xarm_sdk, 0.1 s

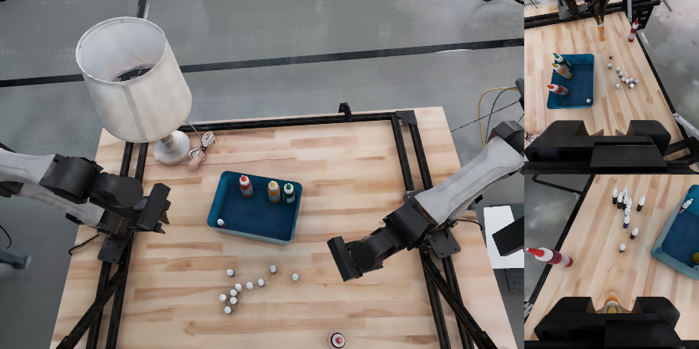R -131 -220 96, -16 48 -86, 95 32 0, 19. L -57 252 222, -16 -55 -82, -96 26 1, 22. Camera -315 -61 1001, 45 8 -89, 0 -100 -9
right.set_servo_cartesian([-130.8, -219.7, 96.5, 179.7, -30.7, 108.8])
right.set_gripper_position(216)
left.set_servo_cartesian([-57.3, 252.0, 221.9, 179.5, -35.0, -105.0])
left.set_gripper_position(255)

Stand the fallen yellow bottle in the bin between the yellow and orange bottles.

right.set_servo_cartesian([-130.5, -216.2, 101.4, 179.7, -31.2, 108.7])
right.set_gripper_position(0)
left.set_servo_cartesian([-57.2, 252.1, 221.8, 179.5, -35.0, -105.0])
